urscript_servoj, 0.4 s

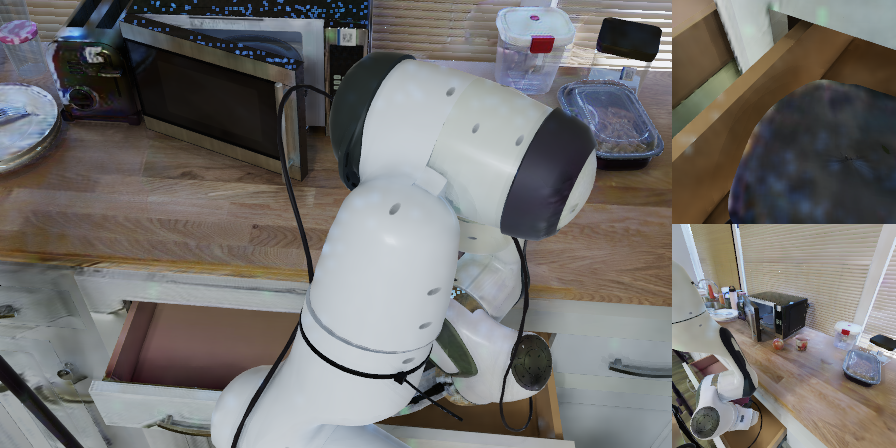R joints -31 18 1 -156 98 149 -115, 314 -117 -158, 39 36 -85, 57 -82 -8, 83. Camera -274 -27 833, 69 4 -72, 6 -100 0
servoj([-0.5378, 0.3157, 0.0187, -2.7288, 1.7139, 2.6093, -2.0125])
rq_move(3)

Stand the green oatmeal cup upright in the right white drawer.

servoj([-0.4639, 0.1220, 0.0085, -2.8444, 1.3215, 2.8018, -1.5652])
rq_move(0)
